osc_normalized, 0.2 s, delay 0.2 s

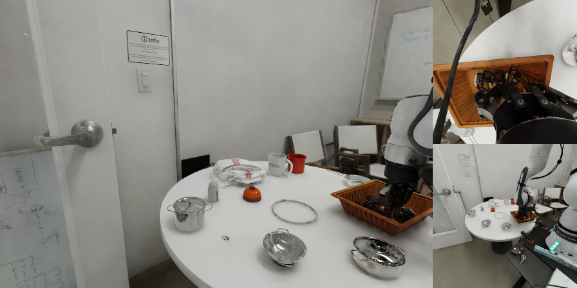R 391 -128 47, 0 0 -100, 48 88 0, 25. Camera 430 639 403, 61 -75 -25, -78 -63 1

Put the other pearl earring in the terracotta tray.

[0.047, 0.048, 0.177, 0.000, 0.000, 0.000, 0.39]
